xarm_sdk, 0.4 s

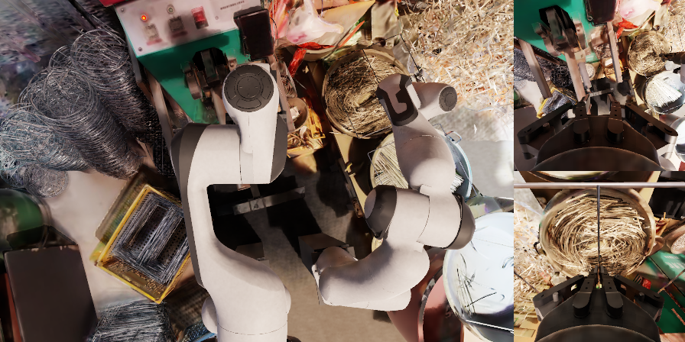R 626 -442 616, 40 11 -91, -24 97 1, 5. L 479 67 1016, 11 -5 -99, -12 -99 4, 36. Camera 285 96 1752, 10 -1 -99, -15 -99 0
right.set_servo_cartesian([625.8, -442.2, 615.9, 179.5, 24.7, -166.4])
right.set_gripper_position(45)
left.set_servo_cartesian([478.7, 67.3, 1016.4, 177.8, -6.5, -6.8])
left.set_gripper_position(364)

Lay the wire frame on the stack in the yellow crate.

right.set_servo_cartesian([605.5, -425.9, 680.6, 179.8, 25.2, -160.1])
right.set_gripper_position(0)
left.set_servo_cartesian([464.0, 61.6, 1013.6, 176.4, -3.6, 4.1])
